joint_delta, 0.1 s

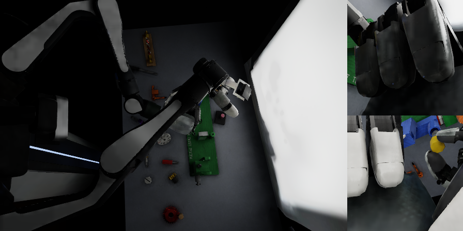R joints 4 -138 143 10 -69 -157, 577 87 216, 27 -67 -69, -3 -72 69, 89, tips 28 131 69, 31 14 79, 22 72 5, 35 72 -11, 50 70 -24. L joints 34 -77 48 117 51 17, 465 115 132, 37 35 -86, 68 -74 -1, 20, tips 37 -94 71, 37 -47 72, 19 -71 12, 34 -70 -2, 41 -78 -26. Camera 358 -130 866, 3 29 -96, 99 -11 0

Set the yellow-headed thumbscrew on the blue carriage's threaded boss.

R500500500500500500505t500499500 L508494508508502489480t500500500i500500500
